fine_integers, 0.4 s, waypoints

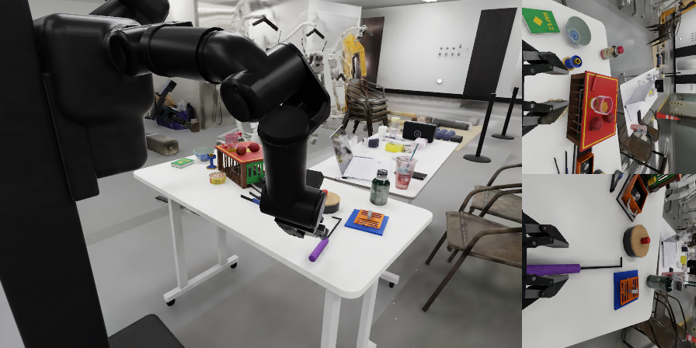R 335 -425 61, 71 17 -69, 24 -97 1, 43. L 396 286 251, 81 -16 -57, -19 -98 0, 41. Camera -326 -869 542, 66 66 -36, 70 -71 0
33510,-42527,6143,-27823,-3468,-12032,4335,39634,28609,25110,26969,-2606,14091,4130

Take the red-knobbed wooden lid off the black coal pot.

47073,-34504,8736,-28169,-3598,-11188,4400,39656,28609,25131,26963,-2606,14066,4184
